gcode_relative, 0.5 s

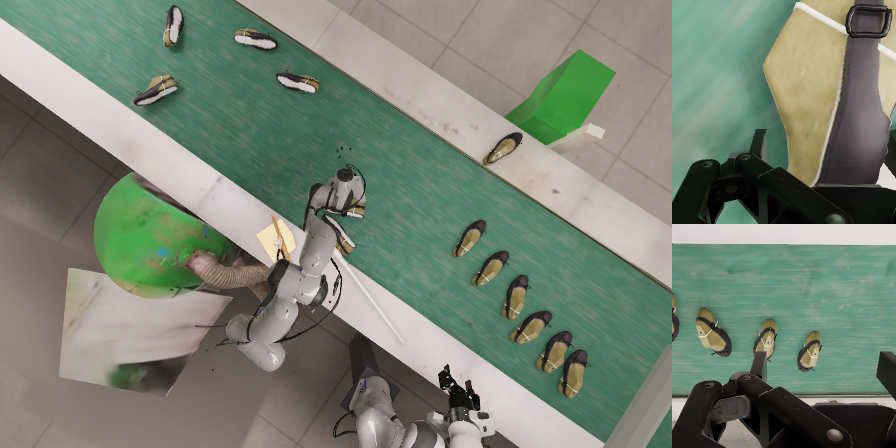R 352 -362 440, 48 0 -88, 1 100 0, 89. L 656 357 40, -23 -11 -97, -67 -70 24, 89. Camera 496 260 1511, 5 4 -100, 57 -82 -1

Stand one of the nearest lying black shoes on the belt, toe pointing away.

T2 G91 G1 X0.0 Y0.0 Z-0.6 A0.1 B0.0 C-0.1 S48.9
